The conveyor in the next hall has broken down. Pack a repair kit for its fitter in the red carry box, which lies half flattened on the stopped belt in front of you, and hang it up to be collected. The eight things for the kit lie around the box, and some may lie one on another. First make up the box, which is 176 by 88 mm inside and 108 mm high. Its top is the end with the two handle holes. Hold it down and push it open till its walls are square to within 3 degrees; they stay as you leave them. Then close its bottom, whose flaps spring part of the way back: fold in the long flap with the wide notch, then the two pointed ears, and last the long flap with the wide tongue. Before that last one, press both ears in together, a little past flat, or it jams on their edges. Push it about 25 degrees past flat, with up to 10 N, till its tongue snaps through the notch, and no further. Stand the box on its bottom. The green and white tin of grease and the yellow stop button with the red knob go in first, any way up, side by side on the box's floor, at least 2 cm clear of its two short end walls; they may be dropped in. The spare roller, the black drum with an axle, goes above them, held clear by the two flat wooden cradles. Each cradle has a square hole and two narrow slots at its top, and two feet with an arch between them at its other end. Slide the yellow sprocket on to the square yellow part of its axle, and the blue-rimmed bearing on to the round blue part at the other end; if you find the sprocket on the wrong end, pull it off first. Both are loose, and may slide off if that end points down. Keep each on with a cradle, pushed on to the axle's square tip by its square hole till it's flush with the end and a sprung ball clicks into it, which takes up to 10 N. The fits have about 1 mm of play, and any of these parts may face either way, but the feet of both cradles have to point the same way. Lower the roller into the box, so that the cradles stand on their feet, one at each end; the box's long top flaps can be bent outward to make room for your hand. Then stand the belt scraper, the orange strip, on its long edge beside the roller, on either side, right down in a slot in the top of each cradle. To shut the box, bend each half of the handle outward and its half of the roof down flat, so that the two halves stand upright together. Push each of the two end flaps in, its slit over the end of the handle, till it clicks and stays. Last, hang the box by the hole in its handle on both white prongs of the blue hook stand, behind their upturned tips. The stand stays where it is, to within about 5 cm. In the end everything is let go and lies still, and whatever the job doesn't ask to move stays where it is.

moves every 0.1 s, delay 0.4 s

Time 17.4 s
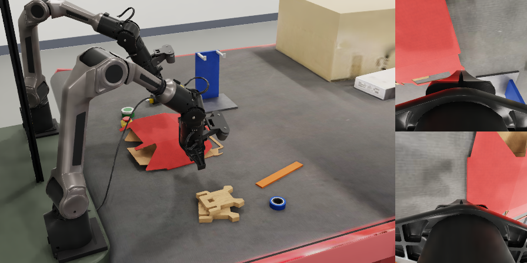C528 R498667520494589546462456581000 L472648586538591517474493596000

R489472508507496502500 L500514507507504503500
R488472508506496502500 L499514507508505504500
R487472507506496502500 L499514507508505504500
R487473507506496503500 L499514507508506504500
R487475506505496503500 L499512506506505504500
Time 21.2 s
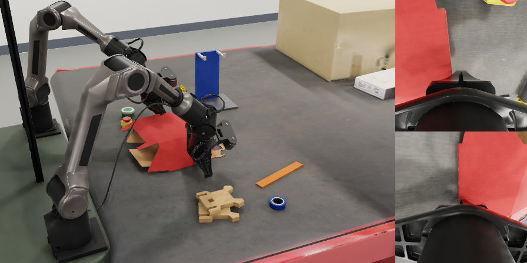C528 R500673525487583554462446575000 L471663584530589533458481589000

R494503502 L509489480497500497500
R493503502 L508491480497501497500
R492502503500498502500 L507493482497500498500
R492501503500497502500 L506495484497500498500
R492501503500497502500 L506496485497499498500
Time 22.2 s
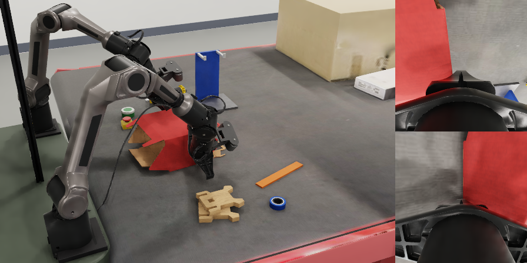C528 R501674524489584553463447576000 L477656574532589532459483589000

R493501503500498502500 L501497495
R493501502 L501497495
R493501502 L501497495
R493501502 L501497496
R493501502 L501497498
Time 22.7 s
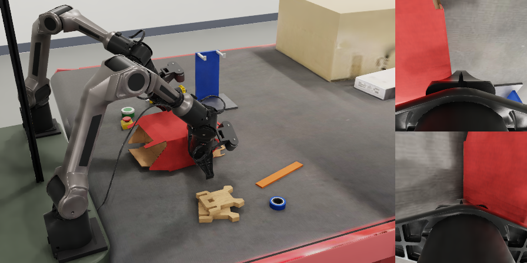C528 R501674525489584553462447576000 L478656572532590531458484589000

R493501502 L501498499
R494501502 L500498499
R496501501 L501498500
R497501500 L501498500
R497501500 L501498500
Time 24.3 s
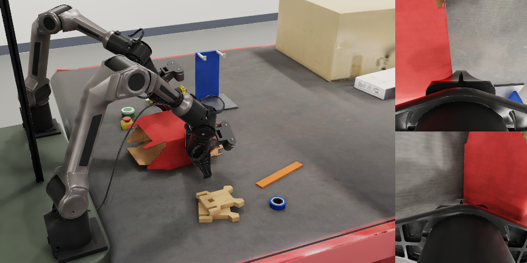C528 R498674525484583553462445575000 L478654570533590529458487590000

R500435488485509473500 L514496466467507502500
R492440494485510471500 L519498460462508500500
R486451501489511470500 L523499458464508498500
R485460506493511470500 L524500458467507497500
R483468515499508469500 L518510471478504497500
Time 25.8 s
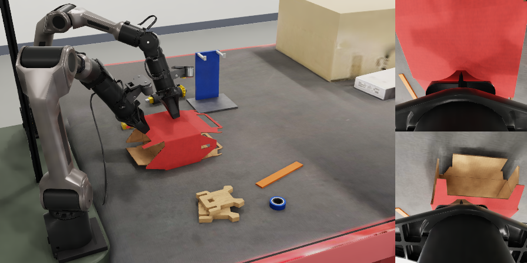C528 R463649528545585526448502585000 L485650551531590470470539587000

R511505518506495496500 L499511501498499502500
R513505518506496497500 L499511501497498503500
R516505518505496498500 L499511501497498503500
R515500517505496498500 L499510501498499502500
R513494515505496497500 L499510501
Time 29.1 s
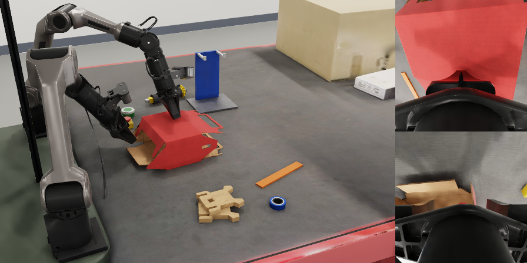C528 R451660547553582521466497594085 L485650551532589467469543585000

R512510506 L494511505502500504500
R511509507 L494511505502500504500
R511508508 L494511505502501504500
R509507507 L493511504502501504500
R506507505 L493511503502501504500
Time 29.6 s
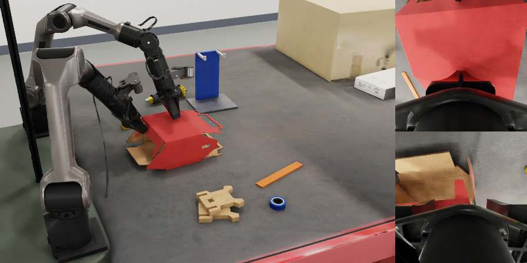C528 R459656551554581520468498595085 L485650551533589467469543585000

R504507504 L492511502502501505500
R503507504 L491511501501501505500
R495509499 L491511501501502505500
R487511495 L491511501501502505500
R479513489 L491511501502502505500
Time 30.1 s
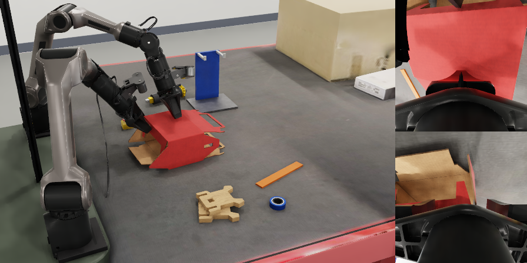C528 R461656552554582519469498595085 L486650552534588468469543585000

R472512485 L491511501502501505500
R465513483 L491511501501501505500
R463513482 L491511501501501505500
R474509487 L491511501501502505500
R485504492 L491511501502502505500
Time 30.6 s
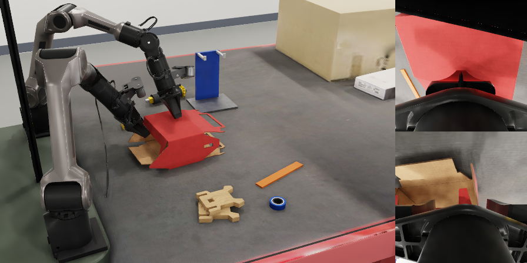C528 R459659550554582518469499595085 L486650552534588468469543585000

R494500496 L491511501502501505500
R496499497 L491511501501501505500
R496499497 L491511501501501505500
R496500497 L491511501501502505500
R497500497 L491511501502502505500
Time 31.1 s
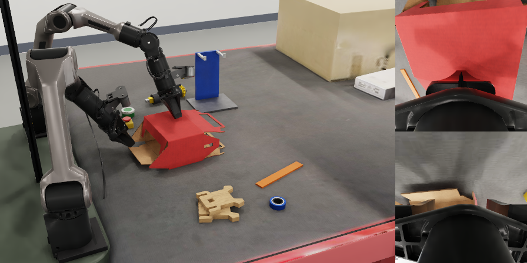C528 R449664546553582520468498595085 L486650552534588468469543585000

R498500497 L491511501502501505500
R499500498 L491511501501501505500
L491511501501501505500
L491511501502502505500
L491511501502502505500
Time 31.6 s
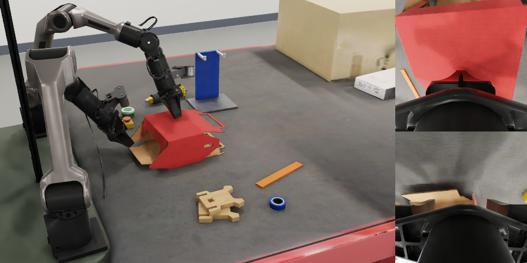C528 R448663545553582520467498595085 L486650552534588468469543585000

L491511501501501505500
L491511501501501505500
L491511501501501505500
R505503502 L491511502502502505500
R509507504 L490511503502502505500
R513510507 L490512503502501505500
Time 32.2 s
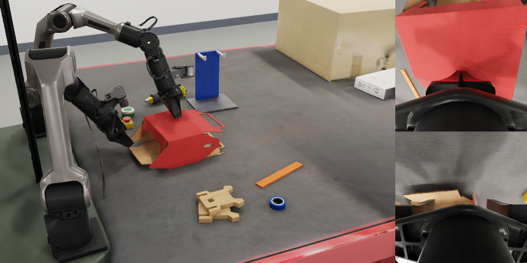C528 R448663545553582520468498595085 L486650552534588468469543585000

R515513508 L490512504502501505500
R516512499 L489512504502502506500
R517509491500499501500 L489513504502502506500
R518507484 L489513504502502506500
R519504482 L489513504502502506500
R521503487 L489513504502502506500
R523504490 L489512504502502506500
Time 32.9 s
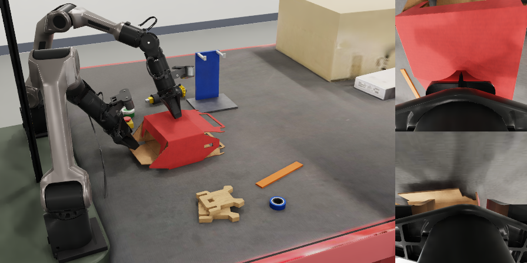C528 R453666545554582519467499595085 L486650552534588468469543585000

R525505495 L489513504502502506500
R528505497 L489513504501502506500
R522504498 L489513504501501506500
R514504498 L489513505502501506500
R500499485498490500500 L489513504502501506500
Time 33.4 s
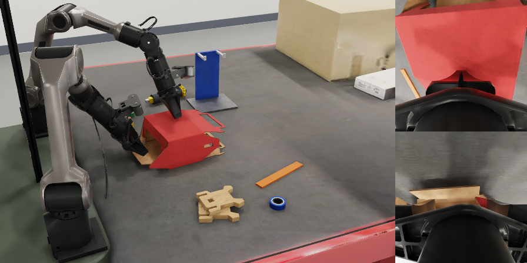C528 R459668540553582521465499594085 L486650552534588468469543585000

R489494473498478500500 L489513504502501506500
R485489463499471500500 L489512504502501506500
R484488462500470500500 L489513504502501506500
R498494459500480501500 L489513504502501506500
R511500457499489501500 L489513504502501506500
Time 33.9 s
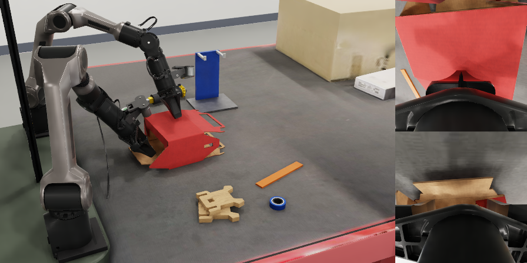C528 R463668537552582523460499592085 L486650552534588468469543585000

R518511473498496503500 L489513504502501506500
R519519489497499504500 L489513504502502506500
R506518512498499504500 L489513504502502506500
R494515524499500503500 L489513504502501506500
R489511532 L489512504502501506500
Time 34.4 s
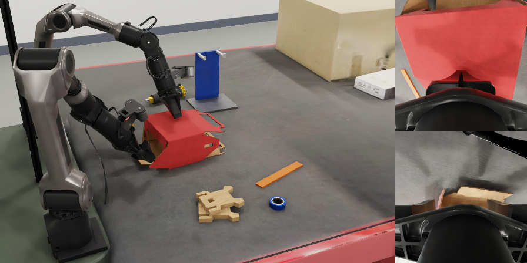C528 R463663519544581538435500576085 L486650552534588468469543585000

R488509535501501502500 L489513504502501506500
R495510531 L489513503502501506500
R500511530500502502500 L489513504502501506500
R505509526500505502500 L489513503502502506500
R509507523501509501500 L489512503502502506500
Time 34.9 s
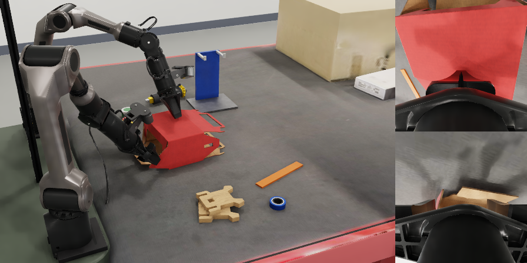C528 R464666524543582538433500574085 L486650552534588468469543585000

R512505520501513501500 L490512503502502506500
R514504518502516500500 L490513503502501506500
R515503516502517500500 L490512502501501506500
R516502515502517500500 L490512502501501506500
R511502510501513501500 L490513502502502506500
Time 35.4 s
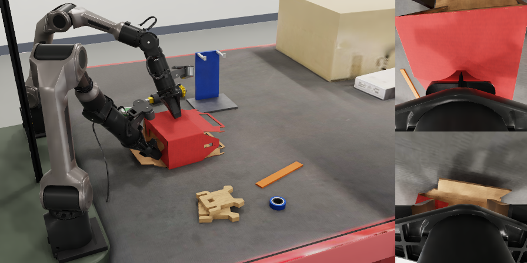C528 R466668534545582536437500578085 L486650552534588468469543585000

R507502505500508502500 L490513503502502506500
R488499493498500504487 L490513503502502506500
R471496484496494506487 L489513502502501506500
R459495478495488508474 L490512502502501506500
R453496477494485510480 L490513502501502506500
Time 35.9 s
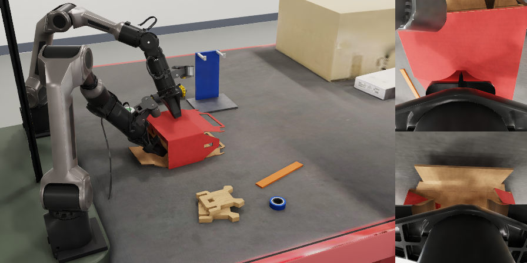C528 R470669539552580530452499588085 L486650553534588468469543585000

R457502480492480512464 L490513502502502506500
R461506483491477513473 L490512502502502506500
R470514490492480513468 L490513503502502506500
R478520496493486513480 L490512502502501506500
R487523501494493512481 L490512502502501506500
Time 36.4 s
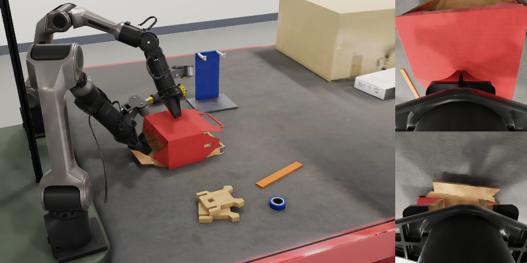C528 R459666532543585530441501581049 L486650553534588468469543585000

R491524505495496511489 L490512502501502506500
R493518508498499509500 L490513502502502506500
R494510511502500507500 L490512502502502506500
R495505512504501505500 L490513503502502506500
R496504512505501505500 L490513502502501506500
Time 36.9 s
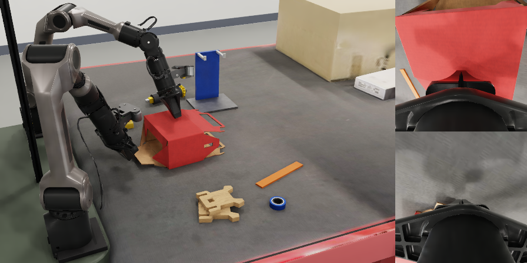C528 R451670525527593524425505566001 L486650553534588468469543585000

R496504512504502505500 L490512502502501506500
R496504512504502504500 L490513502501502506500
R496503509503501503500 L490512502502502506500
R497501506503501502500 L490512502502502506500
R498500504 L490513503502502506500
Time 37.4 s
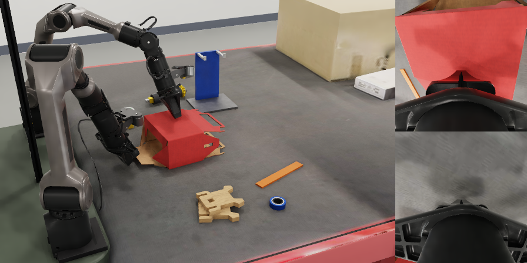C528 R451673525523595521424504565000 L486650553534588468469543585000

R499500502 L490512502502502506500
L490512502502501506500
L490512502501501506500
L490512502502502506500
R501490501504501497519 L490513502502502506500
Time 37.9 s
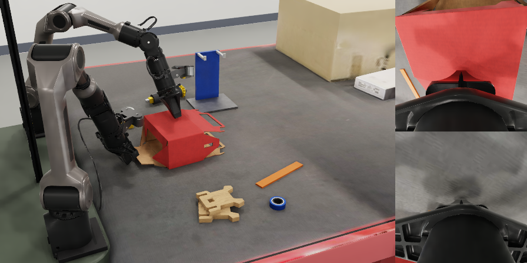C528 R450674528520595524424500565000 L486650553534588468469543585000

R501480502507503493519 L489513502502502506500
R502476503509511489540 L490513502502501506500
R503477502509517486532 L489513502502501506500
R507483500510524484540 L489513502502502506500
R511484502511527482533 L489513502502502506500
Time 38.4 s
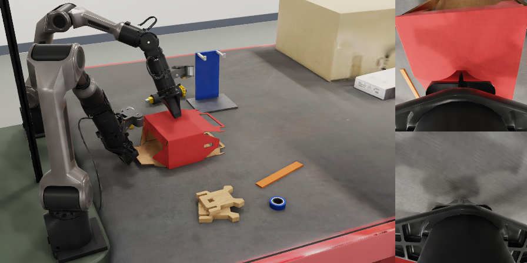C528 R450673528522594526426499567012 L486650553534588468469543585000

R515489504509521485527 L489513502502502506500
R519494504505515488513 L489513502502502506500
R521498502501507491505 L489513502502502506500
R521500502499503492500 L489513502502502506500
R522501501498501493500 L489513502502501506500
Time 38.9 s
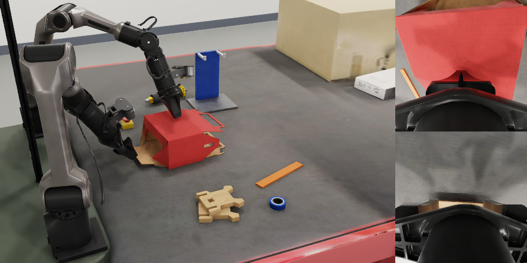C528 R450666531542585531446497584077 L486650553534588468469543585000

R522501502498501494500 L489513502502502506500
R523499504498501494500 L489513502502502506500
R526497505499501493500 L489513502502502506500
R527495506499500493500 L489513502502501506500
R528495506499500492500 L489513502502501506500
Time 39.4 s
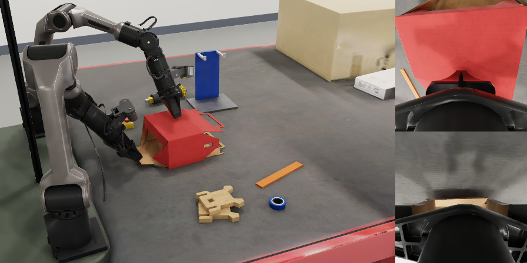C528 R454668533548583529454495589085 L486650553534588468469543585000

R527494506499500492500 L489513502502502506500
R527494506499500492500 L489513502502502506500
R529494505499500492500 L489513502502502506500
R531494505499501492500 L489513502502502506500
R531492505499501492500 L489513502502502506500
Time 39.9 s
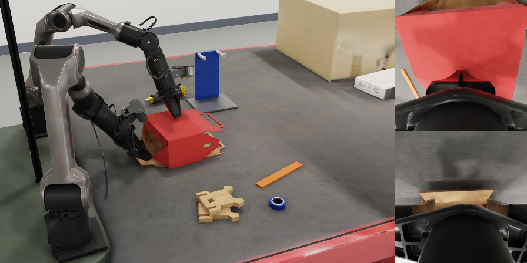C528 R461670537549582530455495589085 L486650553534588468469543585000

R531491506499501492500 L489513502501501506500
R525491502499501492500 L489513502502501506500
R519490499498501492500 L489513502502502506500
R516489497498502493500 L489513502502502506500
R514488497498502494500 L489513502502502506500
